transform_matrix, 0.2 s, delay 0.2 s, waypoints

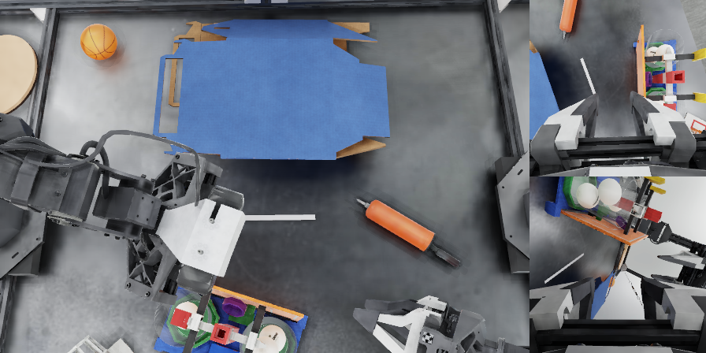R -155 -121 173, 34 88 -34, -22 42 88, 48. L -79 56 217, -7 -48 -88, -94 32 -11, 40. Camera -173 -7 781, 30 2 -95, 0 -100 -2
right matrix: -0.916 -0.221 0.335 -0.155 0.220 0.424 0.879 -0.121 -0.336 0.879 -0.339 0.173; gripper: 0.048
left matrix: -0.333 -0.941 -0.066 -0.079 -0.816 0.323 -0.479 0.056 0.472 -0.105 -0.875 0.217; gripper: 0.040

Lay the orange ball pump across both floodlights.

right matrix: -0.949 -0.247 0.196 -0.087 0.052 0.491 0.870 -0.146 -0.311 0.836 -0.453 0.162
left matrix: -0.355 -0.933 -0.065 -0.060 -0.844 0.349 -0.406 0.024 0.402 -0.090 -0.911 0.208; gripper: 0.041
